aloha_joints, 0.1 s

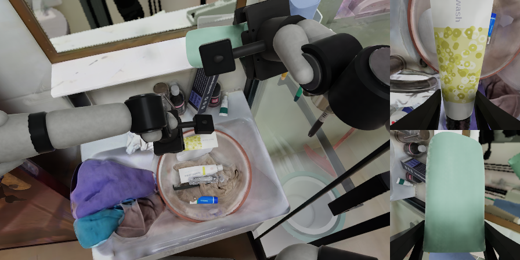R joints 7 112 68 -145 49 24 -44, 450 -107 618, 67 36 -65, 60 27 76, 56. L joints -65 35 -73 -114 33 69 -27, 397 29 314, 11 -13 -99, -98 -17 -9, 35. Camera 90 -44 954, 48 3 -88, 4 -100 -1
[-1.138, 0.611, -1.266, -1.983, 0.582, 1.209, -0.472, 0.39, 0.119, 1.957, 1.189, -2.526, 0.849, 0.417, -0.764, 0.62]

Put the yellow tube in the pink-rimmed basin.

[-1.068, 0.546, -1.277, -1.931, 0.557, 1.196, -0.429, 0.00, 0.270, 1.902, 1.315, -2.538, 0.870, 0.405, -0.683, 0.17]
